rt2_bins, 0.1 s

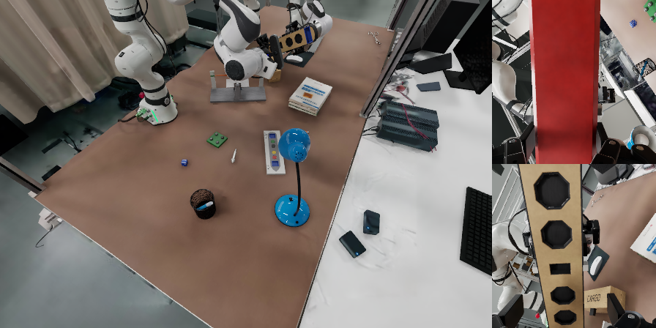R 490 -223 341, 0 97 -25, 49 -22 -84, 89. L 525 -156 356, -27 -96 7, 51 -20 -83, 65. Camera 856 -1152 849, -28 52 -81, 88 47 -1

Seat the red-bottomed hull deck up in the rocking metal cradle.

0 128 128 128 128 128 128 0 128 128 128 128 128 128 184
